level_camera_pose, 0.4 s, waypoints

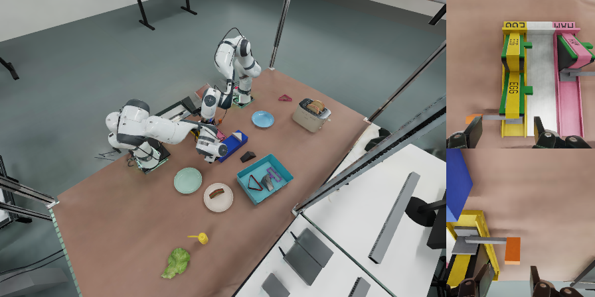R -156 1096 737, -46 70 54, -76 0 -64, 46. L -131 1010 841, -18 96 20, 75 0 66, 58. Camera 1204, 0 83 55, 100 0 0
R461774434454570554424500436046 L467752460482596520575500566058

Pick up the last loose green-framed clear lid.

R461772434454571554423500436046 L502748453481597517563498578068
